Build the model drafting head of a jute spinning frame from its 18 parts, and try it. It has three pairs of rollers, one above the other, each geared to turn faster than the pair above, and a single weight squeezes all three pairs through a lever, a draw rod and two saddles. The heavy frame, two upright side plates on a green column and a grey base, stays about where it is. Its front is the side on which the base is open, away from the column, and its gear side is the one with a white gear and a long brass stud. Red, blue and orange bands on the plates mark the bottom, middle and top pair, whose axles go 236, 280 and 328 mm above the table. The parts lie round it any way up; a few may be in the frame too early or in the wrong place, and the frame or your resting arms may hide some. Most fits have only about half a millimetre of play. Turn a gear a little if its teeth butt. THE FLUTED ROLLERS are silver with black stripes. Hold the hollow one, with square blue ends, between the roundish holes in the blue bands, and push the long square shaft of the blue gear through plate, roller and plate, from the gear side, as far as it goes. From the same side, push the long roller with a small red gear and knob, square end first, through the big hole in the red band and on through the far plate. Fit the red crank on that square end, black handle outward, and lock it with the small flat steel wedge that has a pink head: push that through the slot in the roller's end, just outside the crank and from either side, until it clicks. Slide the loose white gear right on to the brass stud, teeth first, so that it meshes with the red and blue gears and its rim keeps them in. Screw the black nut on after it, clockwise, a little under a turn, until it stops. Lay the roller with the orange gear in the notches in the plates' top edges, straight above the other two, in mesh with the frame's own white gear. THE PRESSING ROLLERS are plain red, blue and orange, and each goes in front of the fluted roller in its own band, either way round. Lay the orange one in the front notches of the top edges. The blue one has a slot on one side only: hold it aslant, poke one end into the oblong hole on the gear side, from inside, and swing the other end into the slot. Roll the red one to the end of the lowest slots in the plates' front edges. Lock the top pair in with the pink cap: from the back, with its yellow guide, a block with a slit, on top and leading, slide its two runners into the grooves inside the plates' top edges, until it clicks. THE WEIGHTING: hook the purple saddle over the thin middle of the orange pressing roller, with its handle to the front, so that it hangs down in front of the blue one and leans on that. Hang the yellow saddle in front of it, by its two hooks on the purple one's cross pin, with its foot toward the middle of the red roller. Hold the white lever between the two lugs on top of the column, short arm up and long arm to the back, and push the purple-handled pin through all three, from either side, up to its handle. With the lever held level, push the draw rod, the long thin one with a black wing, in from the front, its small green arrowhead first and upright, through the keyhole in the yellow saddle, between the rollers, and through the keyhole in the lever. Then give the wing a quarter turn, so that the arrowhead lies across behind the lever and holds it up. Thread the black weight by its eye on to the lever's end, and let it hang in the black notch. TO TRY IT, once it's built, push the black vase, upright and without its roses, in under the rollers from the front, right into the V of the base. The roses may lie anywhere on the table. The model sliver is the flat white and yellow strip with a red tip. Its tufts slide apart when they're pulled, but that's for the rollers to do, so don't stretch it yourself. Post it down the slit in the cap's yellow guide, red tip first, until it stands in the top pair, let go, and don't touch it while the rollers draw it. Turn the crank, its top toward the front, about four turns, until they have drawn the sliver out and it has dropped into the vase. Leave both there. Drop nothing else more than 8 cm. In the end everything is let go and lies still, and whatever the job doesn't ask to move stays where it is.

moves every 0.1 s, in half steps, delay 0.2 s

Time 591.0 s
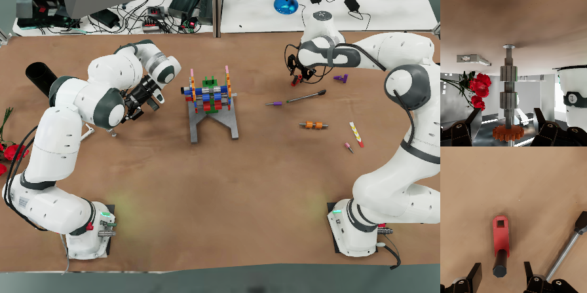C567 R592782456498600497571499429056e637662360 L385768398427525436566500425063e401676361

R503526513507498499500
R503520513509496498500
R503520513507496496500
R503520513507496496500
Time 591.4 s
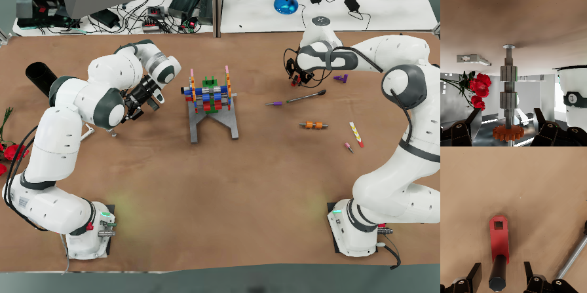C567 R592786455497600496571500429056e637664362 L385768398427525436566500425063e401676361

R502522512507498496500
R502518514507498496500
R503512513509498498500
R503508513507498499500
